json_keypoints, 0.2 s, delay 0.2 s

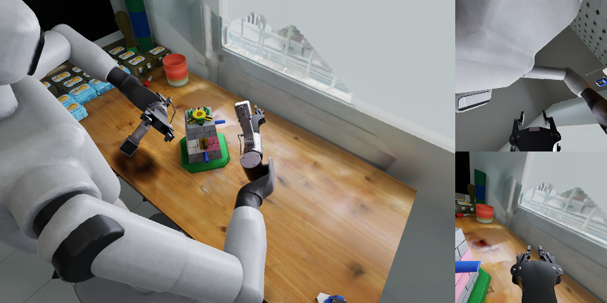R 586 -60 150, 76 65 -1, 63 -72 30, 22. L 227 -48 315, -44 -78 45, 33 -61 -72, 51. Camera 49 -447 735, 45 43 -78, 69 -73 0
{"right": {"points": [495.3, -138.1, 150.8, 572.8, -44.4, 143.2, 599.3, -74.9, 156.0]}, "left": {"points": [279.4, 44.9, 260.5, 238.4, -70.0, 289.0, 214.9, -26.6, 340.6]}}

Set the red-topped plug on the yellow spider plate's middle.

{"right": {"points": [506.9, -137.0, 152.1, 578.3, -38.8, 140.6, 603.7, -64.0, 165.3]}, "left": {"points": [266.8, 57.9, 241.7, 245.9, -57.0, 287.1, 234.5, -10.9, 341.2]}}
